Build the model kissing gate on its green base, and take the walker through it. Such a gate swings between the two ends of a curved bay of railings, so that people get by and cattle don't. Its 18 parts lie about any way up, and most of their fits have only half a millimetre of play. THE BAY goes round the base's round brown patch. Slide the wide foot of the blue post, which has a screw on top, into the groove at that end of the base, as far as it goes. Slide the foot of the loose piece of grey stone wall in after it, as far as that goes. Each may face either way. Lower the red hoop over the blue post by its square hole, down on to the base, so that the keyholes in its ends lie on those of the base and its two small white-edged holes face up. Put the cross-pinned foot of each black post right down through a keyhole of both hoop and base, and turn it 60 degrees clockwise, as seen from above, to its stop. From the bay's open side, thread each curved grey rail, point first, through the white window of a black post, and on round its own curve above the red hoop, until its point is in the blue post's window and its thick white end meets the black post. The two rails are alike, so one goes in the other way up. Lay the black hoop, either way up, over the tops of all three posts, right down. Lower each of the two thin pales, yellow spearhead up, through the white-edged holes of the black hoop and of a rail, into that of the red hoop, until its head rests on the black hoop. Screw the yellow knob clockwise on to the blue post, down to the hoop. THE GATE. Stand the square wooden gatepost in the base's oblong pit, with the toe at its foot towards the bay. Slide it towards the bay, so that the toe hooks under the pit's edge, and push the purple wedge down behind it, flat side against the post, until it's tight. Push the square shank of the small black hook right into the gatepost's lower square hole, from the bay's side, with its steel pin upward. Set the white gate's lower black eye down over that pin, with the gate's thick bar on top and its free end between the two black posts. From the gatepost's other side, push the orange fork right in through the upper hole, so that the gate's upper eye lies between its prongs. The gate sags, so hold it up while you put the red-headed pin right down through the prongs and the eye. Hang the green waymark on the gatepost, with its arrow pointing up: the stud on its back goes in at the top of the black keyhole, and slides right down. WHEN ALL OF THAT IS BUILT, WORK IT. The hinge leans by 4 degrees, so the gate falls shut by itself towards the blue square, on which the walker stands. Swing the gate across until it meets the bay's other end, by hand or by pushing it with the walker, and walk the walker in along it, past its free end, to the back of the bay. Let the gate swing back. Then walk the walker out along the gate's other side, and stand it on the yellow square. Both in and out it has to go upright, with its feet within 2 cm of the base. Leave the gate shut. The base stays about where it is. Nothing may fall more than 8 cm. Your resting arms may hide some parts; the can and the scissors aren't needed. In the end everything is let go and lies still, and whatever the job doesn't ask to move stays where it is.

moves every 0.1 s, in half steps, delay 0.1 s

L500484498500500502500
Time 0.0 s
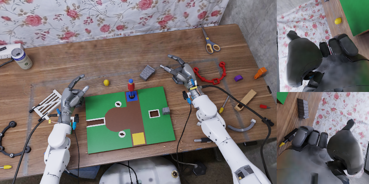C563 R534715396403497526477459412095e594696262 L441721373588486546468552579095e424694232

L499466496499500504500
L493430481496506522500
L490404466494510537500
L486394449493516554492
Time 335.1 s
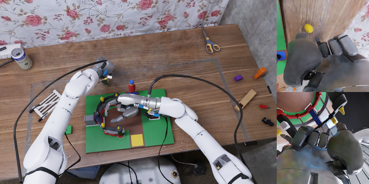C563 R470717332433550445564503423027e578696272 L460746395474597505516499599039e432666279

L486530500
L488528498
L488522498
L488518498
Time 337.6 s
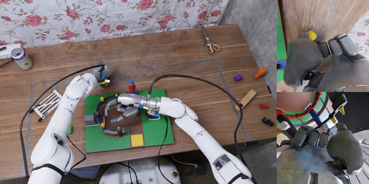C563 R470717332433550445564503423027e579696272 L457754395474597504516500599026e436665281

R502484500 L502486502
R504468501502500500500 L500472502
R519434509513500504500 L498460502
R532414515521500506500 L500454498
R543406523525502508500 L504444490502498500490
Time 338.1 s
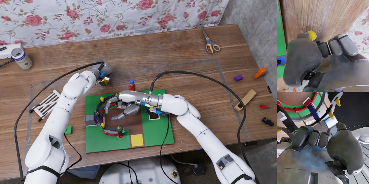C563 R472709333432552448564508424027e582695271 L457748394474597504516500599026e432666279

R545410524525502508500 L504436487502496500490
R539430521521502506500 L506418466502494498490
R532442517519502505500 L506402452502492498490
R521462510514500502500 L503394432502488498490
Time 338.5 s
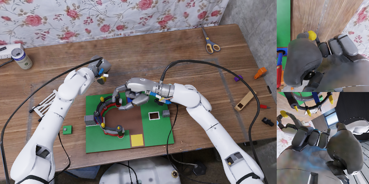C563 R481693337429556457563523426027e588693273 L455735389473596502511501599026e421668271

R513474506508500501500 L508394418502486498490
R506486503 L506404404504486499490
R500494500 L505412395504484499490
L503430385502482498490
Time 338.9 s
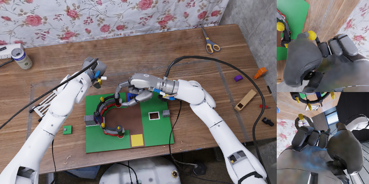C563 R483688339428557460562527427027e589692273 L454715372473596499498501600026e410672258

L502442381502480498490
L501468387502482500490e465500433
L503488397502484500490e470496440
L505516424500488500490
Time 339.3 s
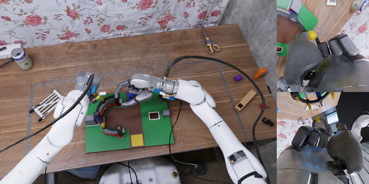C563 R483688338428557460562527427027e589692273 L453705349473596496483499599026e403673244

L509540447498494498490
L503542470
L500534486
L501518496
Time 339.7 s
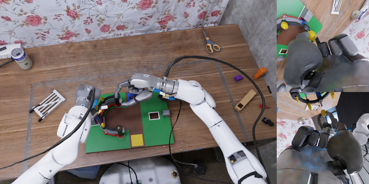C563 R483688338428557460562527427027e589692273 L453711340475597495479500598026e401674237

L498510498
L498504500
L498504500
L498504500
L498504500
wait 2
